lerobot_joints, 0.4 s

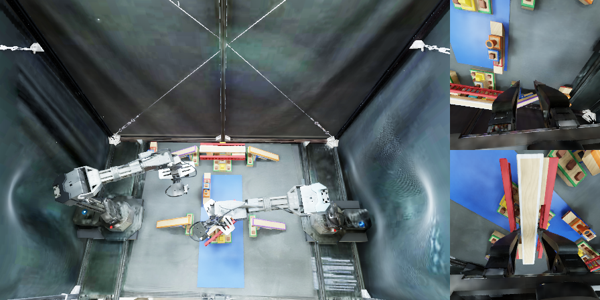R joints 2 25 -13 0 76 -35, -24 4 116, 1 1 -100, 78 63 1, 31. L joints 28 -6 24 1 67 104, 164 178 152, 5 -8 -100, -22 97 -9, 27. Camera -248 -11 1233, 45 0 -89, 1 -100 1
{"right_j1.pos": 2.5, "right_j2.pos": 25.3, "right_j3.pos": -12.5, "right_j4.pos": 0.1, "right_j5.pos": 76.0, "right_j6.pos": -35.3, "right_grip.pos": 46, "left_j1.pos": 27.6, "left_j2.pos": -6.5, "left_j3.pos": 23.9, "left_j4.pos": 1.0, "left_j5.pos": 66.8, "left_j6.pos": 103.8, "left_grip.pos": 40}

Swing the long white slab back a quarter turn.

{"right_j1.pos": 2.3, "right_j2.pos": 25.7, "right_j3.pos": -13.0, "right_j4.pos": 0.1, "right_j5.pos": 76.1, "right_j6.pos": -16.9, "right_grip.pos": 0, "left_j1.pos": 27.6, "left_j2.pos": -6.5, "left_j3.pos": 23.9, "left_j4.pos": 1.0, "left_j5.pos": 66.8, "left_j6.pos": 103.8, "left_grip.pos": 42}
